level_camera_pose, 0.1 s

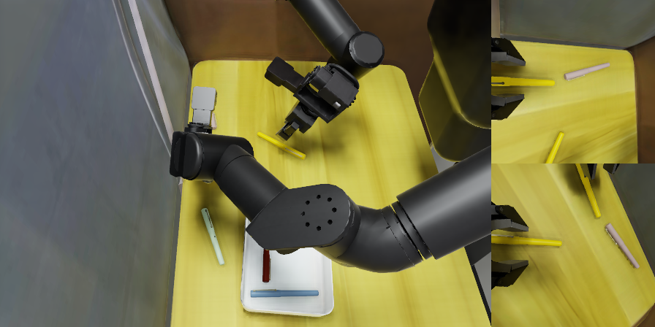R 98 785 615, -35 91 21, 51 0 86, 39. L -87 794 562, 6 81 58, 99 1 -11, 38. Camera 854, 0 84 55, 100 0 0
R525696404465591521551500586039 L478698390506581558599501489038

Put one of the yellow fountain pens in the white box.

R525696404465591521551500586040 L479706392507581558599500488040
